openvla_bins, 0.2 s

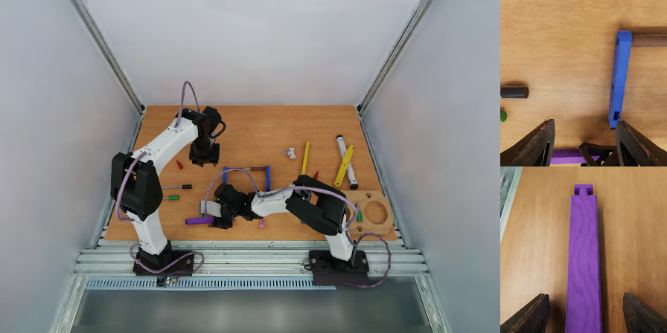R -151 203 857, -70 40 58, -7 -86 50, 52. L -158 -10 845, 0 50 87, 100 -1 0, 45. Camera 858, 0 -51 -86

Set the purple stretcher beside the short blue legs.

128 128 128 128 128 128 33 128 128 128 128 128 128 127
